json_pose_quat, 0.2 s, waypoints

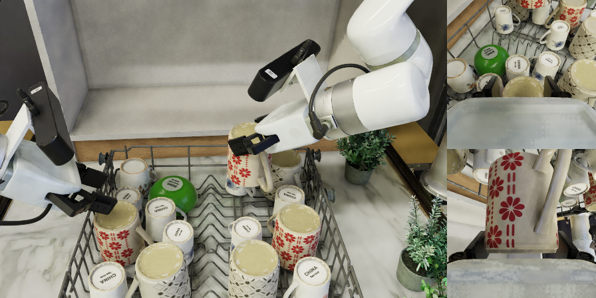R -53 -49 207, 52 63 -57, -77 64 0, 80. L -129 200 156, 27 -72 -64, -93 -36 1, 61. Camera -619 48 601, 80 -8 -59, -9 -100 1
{"right": {"position": [-0.053, -0.049, 0.207], "rotation": [0.418, -0.374, 0.804, 0.198], "gripper": 0.080}, "left": {"position": [-0.129, 0.200, 0.156], "rotation": [0.243, 0.747, -0.513, 0.345], "gripper": 0.061}}

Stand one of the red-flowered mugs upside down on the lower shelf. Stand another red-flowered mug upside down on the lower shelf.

{"right": {"gripper": 0.060}, "left": {"position": [-0.140, 0.219, 0.141], "rotation": [0.240, 0.744, -0.518, 0.346], "gripper": 0.060}}
